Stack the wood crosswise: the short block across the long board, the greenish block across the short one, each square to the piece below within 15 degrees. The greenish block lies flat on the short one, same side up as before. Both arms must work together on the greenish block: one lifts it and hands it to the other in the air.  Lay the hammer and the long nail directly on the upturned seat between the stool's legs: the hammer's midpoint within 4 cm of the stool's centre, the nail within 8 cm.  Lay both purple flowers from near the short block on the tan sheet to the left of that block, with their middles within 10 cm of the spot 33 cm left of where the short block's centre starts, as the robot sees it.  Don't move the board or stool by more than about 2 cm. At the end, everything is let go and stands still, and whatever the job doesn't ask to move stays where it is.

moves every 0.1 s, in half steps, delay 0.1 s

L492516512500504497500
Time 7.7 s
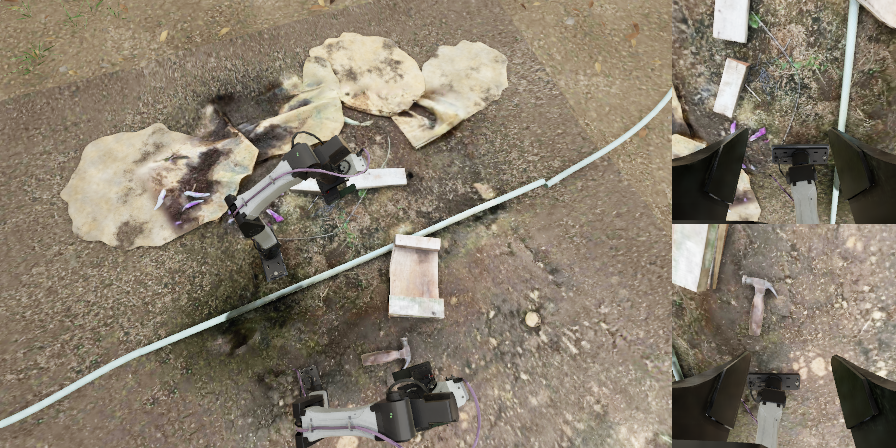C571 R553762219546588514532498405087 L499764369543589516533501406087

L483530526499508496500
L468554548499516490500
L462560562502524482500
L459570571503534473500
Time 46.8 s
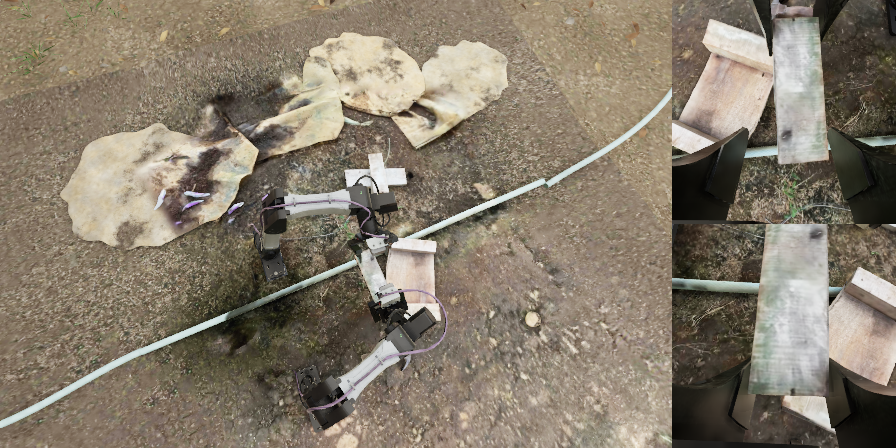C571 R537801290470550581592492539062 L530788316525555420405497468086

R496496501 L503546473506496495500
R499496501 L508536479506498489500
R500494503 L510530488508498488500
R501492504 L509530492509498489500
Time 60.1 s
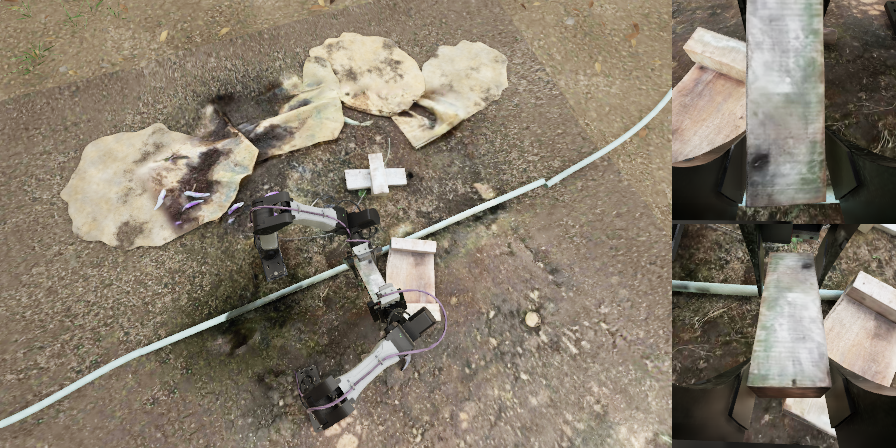C571 R536800290468549581591492540062 L527810308536529411407500462069

L499504493499502501460
L497504494499502501460
L497504494499502501460
L497504494
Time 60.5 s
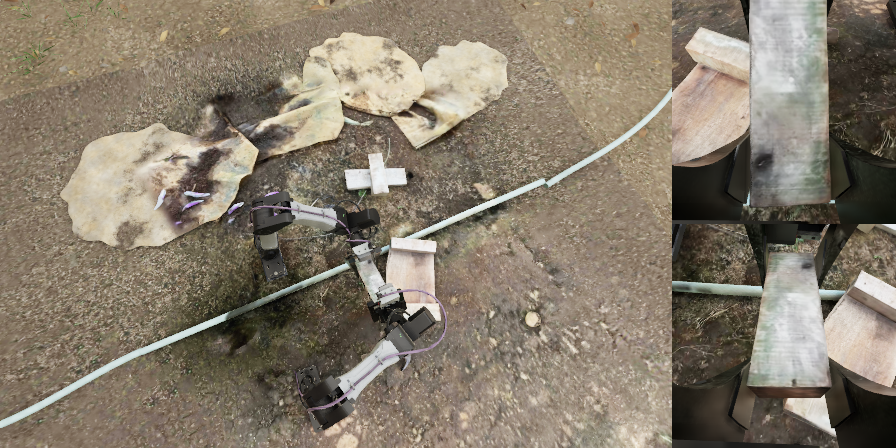C571 R536800290468549581591493540062 L528810308536529411407501462065

L497504494
L497504494
L497504494
L497504494
L499504496
L499502496
L497502494
L496502496
L496502496
L497502494
L497502494
L496502496
L496502496
L497502494
L497502494
L497502497
L496502496
L496502496
L496502496
L497502497
L496502496
L496502496
L496502496
L496502496
R501500501500500500526 L497502497
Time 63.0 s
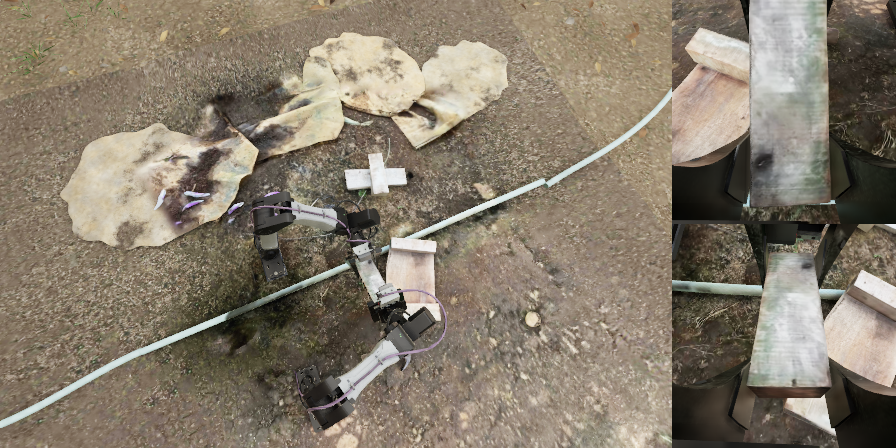C571 R536800290468549581591493540062 L528810308536528411407501462065

R501500501500500500526 L497502497
R501500501500500500524 L497502497
R499504496 L500496500
R496508493494502503500 L503490506
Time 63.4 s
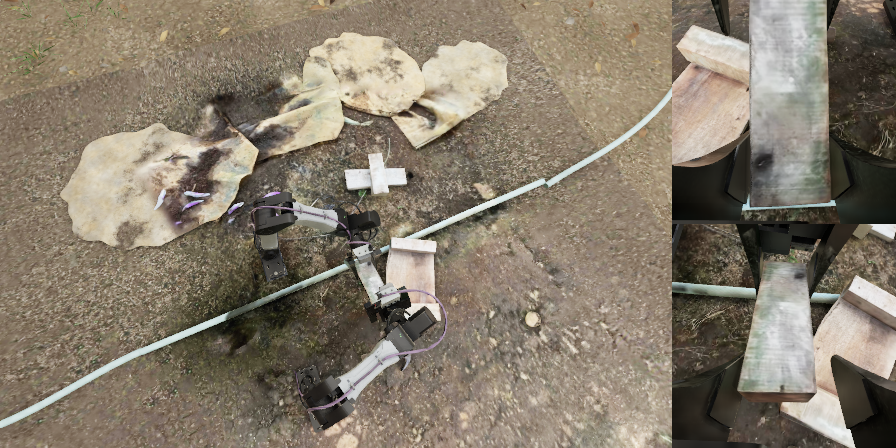C571 R537799291469547582591490540087 L527811307535529411407499464065

R496508493494502503500 L503490506
R496508493494502503500 L503490506
R505508473493502504500 L503490506
R513508452493502504500 L503490506
R521508429491500505500 L495488524503498497490
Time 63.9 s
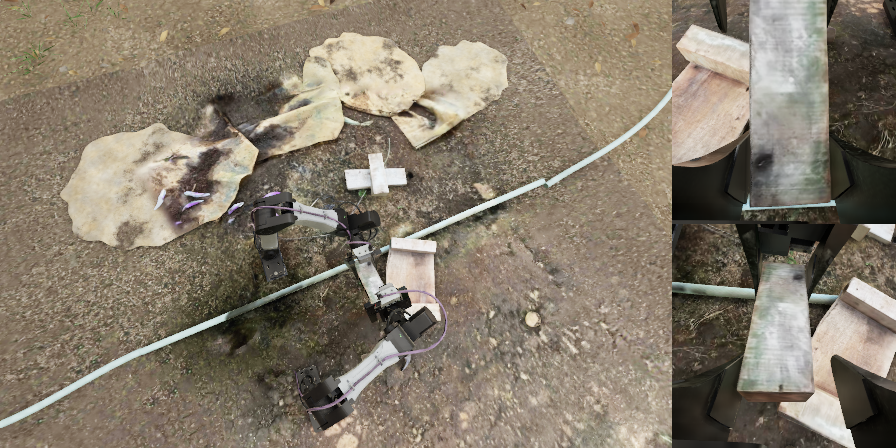C571 R537799290469547583591489540087 L527811307535529411407499464065

R529508411491500505500 L485486543507500499490
R525516406490512507494 L477480573511498500490
R518532404490524509494 L472474591514498501460
R488546424487538518485 L480476614514484501460
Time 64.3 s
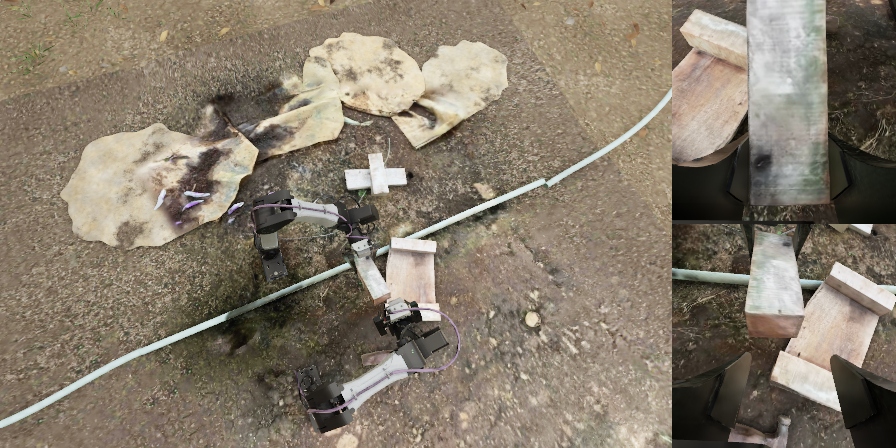C571 R545796279476546585592485535084 L526811315536533413408498461063

R470546446488550519489 L485486631514470506460
R479538465488562516482 L493498648512456510490
R497536473487570515488 L506494657514446512490
R508542476488576516482 L519488665514440509490
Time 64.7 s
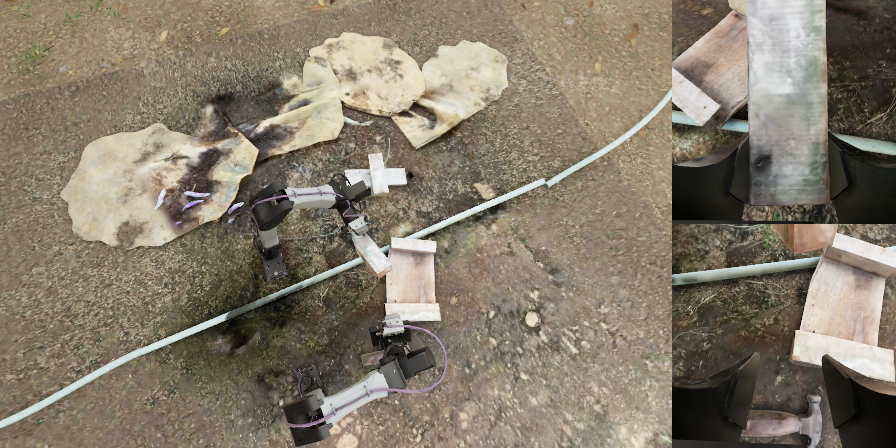C571 R540800270492547588599490514064 L524810336551539423417498444063

R512548475488580519489 L524486668514436509490
R515550472488584519482 L531482675514434509490
R518546470489586518488 L538480683515432508490
R524558473492588515486 L542480690514430506490
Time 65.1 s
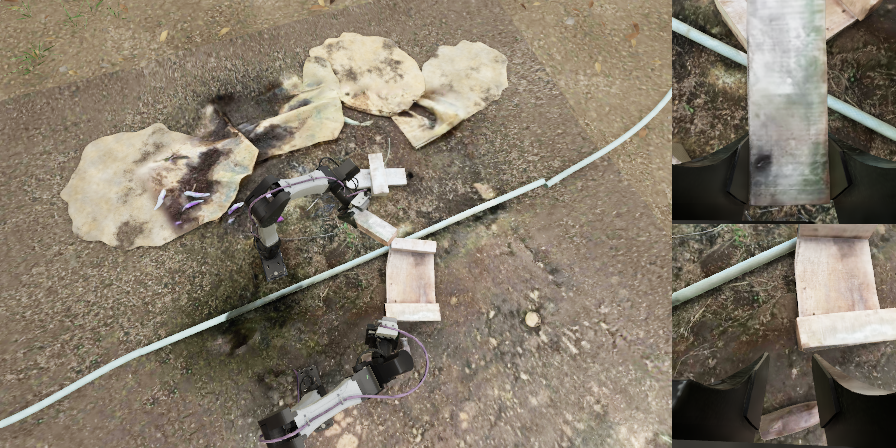C571 R537803267517549586598496483042 L525810361569546445440495420063

R529572476494588514493 L540488691511428509490
R537590485495582510494 L539490695511428512490
R546594491497576506500 L537486700512426510490
R551586494500566500500 L536488698514426509490
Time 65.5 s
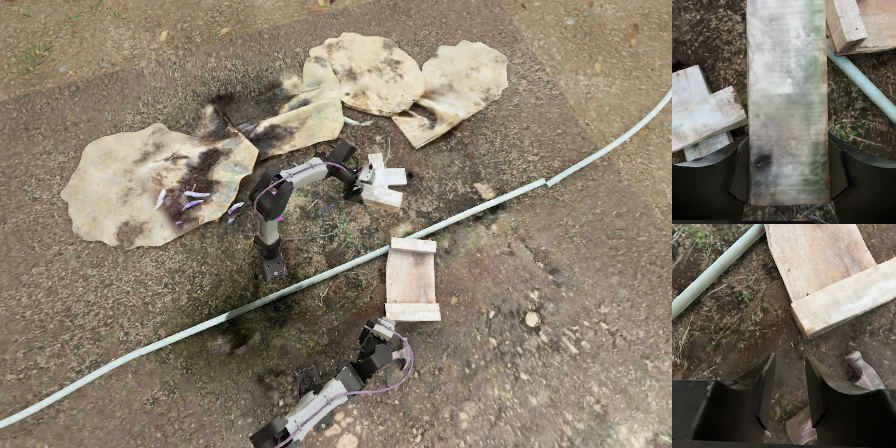C571 R535813267538552576589501455032 L529810386579553471470492405063

R553578495502560496500 L535496694512428508490
R547550492502548493500 L533522660513440505490
R539524489502536493500 L532544629513452502490
R534506487502528493500 L527552589513468499490
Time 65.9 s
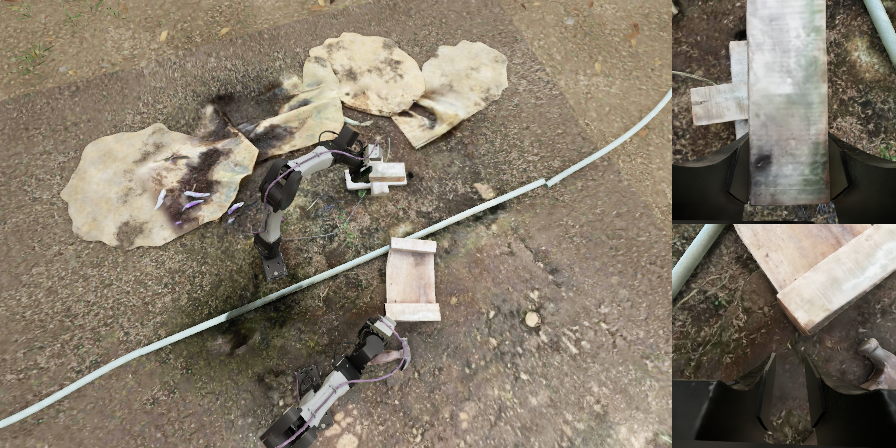C571 R538824269550553568579503439031 L533815408580560495500491400063

R526510484499522496500 L530548568516478496490
R518518481494518497500 L526518555520486492490
R514522479492518500500 L521496546520490492490
R514524479492516500500 L517486542519492491490
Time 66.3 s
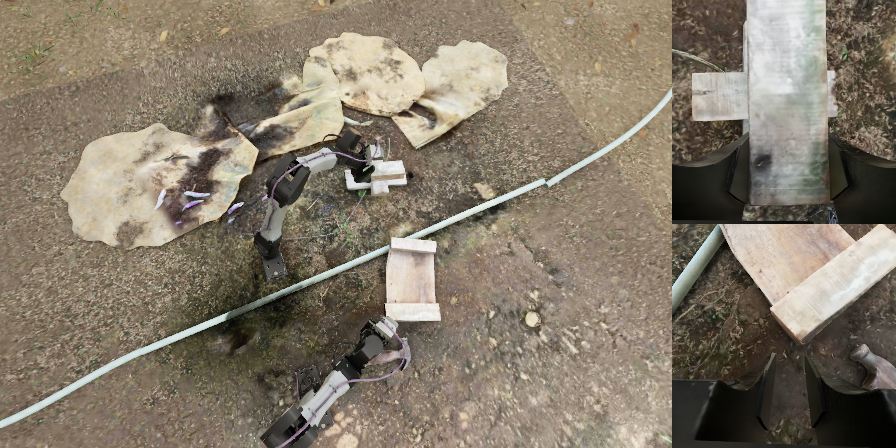C571 R540822269554549568577503436031 L535825413578562501509490401063

R512526478493516501500 L514484539517492492490
R511526479493516501500 L514486536516492494490
R511526479491516502500 L511488533516494494490
R511526479491516502500 L511488533514494495490
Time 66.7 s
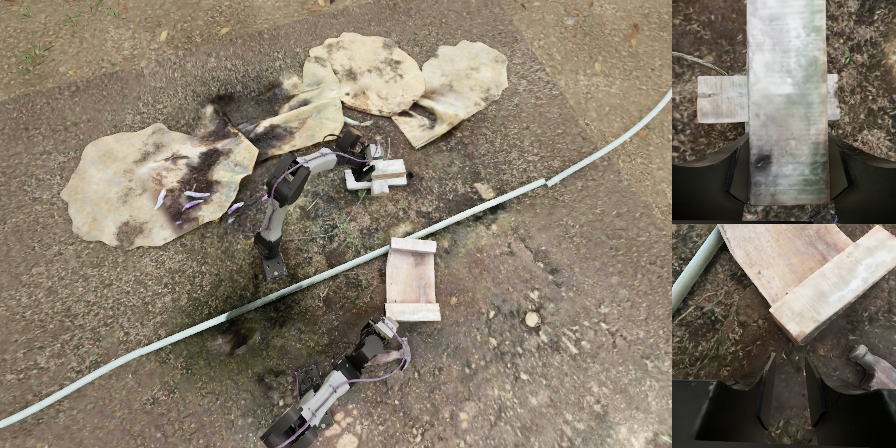C571 R541821269555549568577503436031 L535824414579561502509491401063

R511528479490516501500 L511488533514494495490
R511528479490516501500 L513490532514494495490
R511528479490514501500 L511488533514494495490
R511526479491514502500 L511488533514494495490
R509526481491514502500 L511488533514494495490
